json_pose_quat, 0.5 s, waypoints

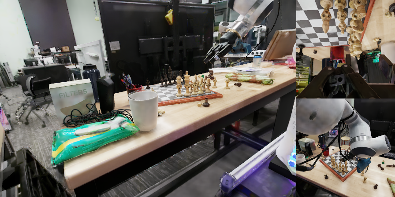R 409 -71 182, 24 70 -67, -93 37 6, 50. Camera -73 577 266, 82 -48 -32, -53 -85 -8
{"arm": {"position": [0.409, -0.071, 0.182], "rotation": [0.322, -0.501, 0.764, 0.249], "gripper": 0.050}}

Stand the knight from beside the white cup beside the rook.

{"arm": {"position": [0.408, -0.072, 0.184], "rotation": [0.324, -0.502, 0.763, 0.247]}}
